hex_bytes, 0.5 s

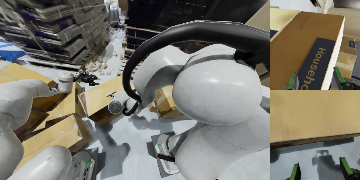R -91 696 299, -7 90 43, 77 -23 60, 71. L -342 701 561, 91 39 12, 35 -90 27, 66. Camera 1163, 8 82 56, 100 -9 0

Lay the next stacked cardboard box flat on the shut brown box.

92B8FB3E77F68027F9001781BD96077FA7FA7F1007
